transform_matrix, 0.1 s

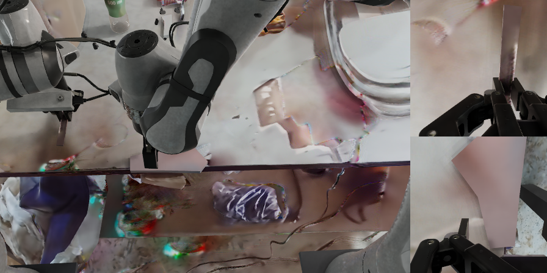R 350 75 61, -1 0 -100, -100 5 1, 88. L 472 310 44, -1 0 -100, -1 100 0, 17. Camera -108 0 833, 54 -5 -84, -5 -100 3
right matrix: -0.052 -0.999 -0.005 0.350 -0.999 0.052 0.003 0.075 -0.003 0.005 -1.000 0.061; gripper: 0.088
left matrix: -1.000 -0.009 -0.005 0.472 -0.009 1.000 -0.003 0.310 0.005 -0.003 -1.000 0.044; gripper: 0.017

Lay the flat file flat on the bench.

right matrix: -0.051 -0.999 -0.007 0.350 -0.999 0.051 0.000 0.075 0.000 0.007 -1.000 0.059; gripper: 0.089
left matrix: -1.000 -0.003 -0.002 0.471 -0.003 1.000 -0.006 0.309 0.002 -0.006 -1.000 0.045; gripper: 0.000
